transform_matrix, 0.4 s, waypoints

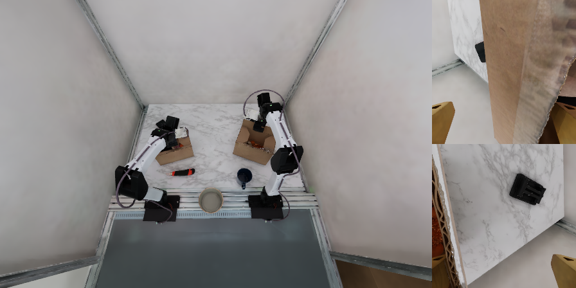R 434 -288 217, 41 -16 -90, 84 -32 44, 88. L 363 270 183, 57 27 -78, -74 -23 -63, 87. Camera -157 1 984, 49 -1 -87, -1 -100 1
right matrix: 0.356 0.839 0.413 0.434 0.935 -0.319 -0.158 -0.288 -0.001 0.442 -0.897 0.217; gripper: 0.088
left matrix: 0.348 -0.745 0.570 0.363 -0.935 -0.232 0.268 0.270 -0.067 -0.626 -0.777 0.183; gripper: 0.087

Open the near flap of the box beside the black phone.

right matrix: 0.364 0.839 0.405 0.416 0.931 -0.314 -0.185 -0.286 -0.029 0.444 -0.896 0.246
left matrix: 0.366 -0.790 0.491 0.371 -0.920 -0.228 0.319 0.283 -0.140 -0.569 -0.811 0.216
